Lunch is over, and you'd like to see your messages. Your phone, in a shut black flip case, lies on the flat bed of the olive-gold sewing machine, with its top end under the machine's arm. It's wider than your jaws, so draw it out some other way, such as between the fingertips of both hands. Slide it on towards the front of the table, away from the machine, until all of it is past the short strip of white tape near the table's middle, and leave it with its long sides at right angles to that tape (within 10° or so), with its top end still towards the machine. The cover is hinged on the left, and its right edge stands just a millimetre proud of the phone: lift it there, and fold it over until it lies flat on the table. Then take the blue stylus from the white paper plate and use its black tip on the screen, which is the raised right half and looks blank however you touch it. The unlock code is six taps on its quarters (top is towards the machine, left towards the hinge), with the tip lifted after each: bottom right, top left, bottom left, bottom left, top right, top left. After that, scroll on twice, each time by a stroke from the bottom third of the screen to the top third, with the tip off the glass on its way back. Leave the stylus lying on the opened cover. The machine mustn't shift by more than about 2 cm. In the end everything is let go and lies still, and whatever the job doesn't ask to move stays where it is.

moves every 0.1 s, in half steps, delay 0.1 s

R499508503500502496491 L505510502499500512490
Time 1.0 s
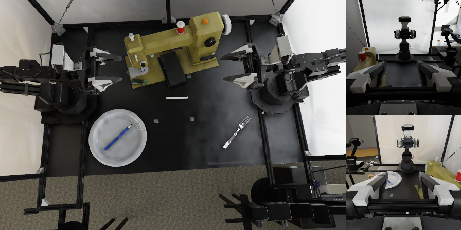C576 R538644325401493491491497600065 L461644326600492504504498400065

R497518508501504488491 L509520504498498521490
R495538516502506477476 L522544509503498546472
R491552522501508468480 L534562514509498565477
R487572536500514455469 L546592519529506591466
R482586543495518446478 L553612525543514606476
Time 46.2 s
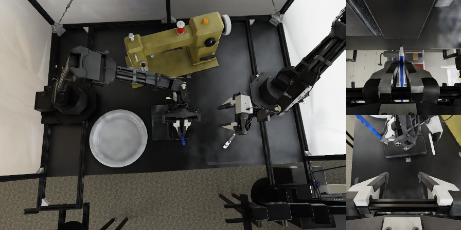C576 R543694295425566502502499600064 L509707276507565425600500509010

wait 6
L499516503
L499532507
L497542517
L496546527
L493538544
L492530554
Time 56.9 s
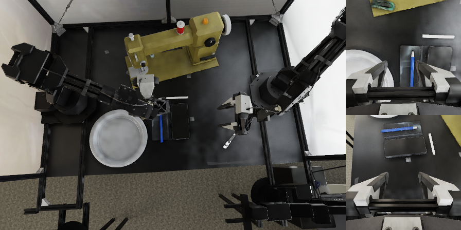C576 R543694295425566502502499600064 L476698307497594535600500509062

L509470482496506493500
L511478483498506492500
L513478482497504490500
L513478482497504490500
L514478484497504490500
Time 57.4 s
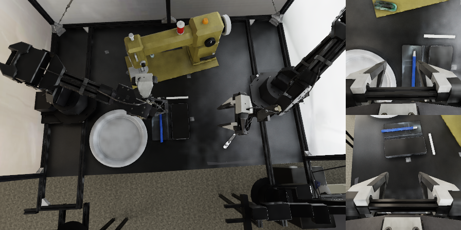C576 R543694295425566502502499600064 L475696307497594534600501509064

L512484487498504492500
L507488492
L504492495
hold
hold
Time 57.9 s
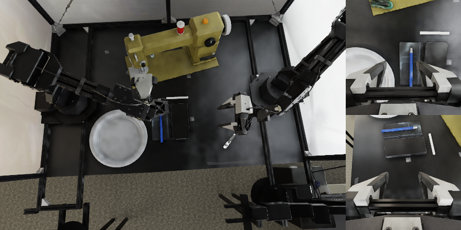C576 R543694295425566502502499600064 L477694305501594533600497507064

hold
hold
hold
hold
hold
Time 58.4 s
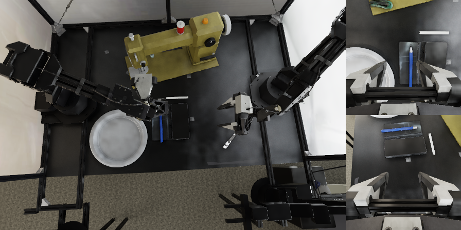C576 R543694295425566502502499600064 L477693305501594533600497506064

hold
hold
hold
hold
hold
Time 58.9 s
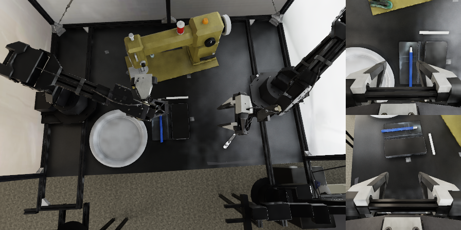C576 R543694295425566502502499600064 L477693305501594533600497506064

hold
hold
hold
hold
hold
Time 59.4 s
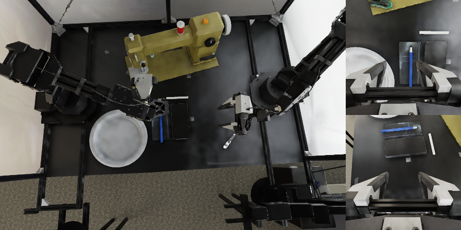C576 R543694295425566502502499600064 L477693305501594533600497506064

done
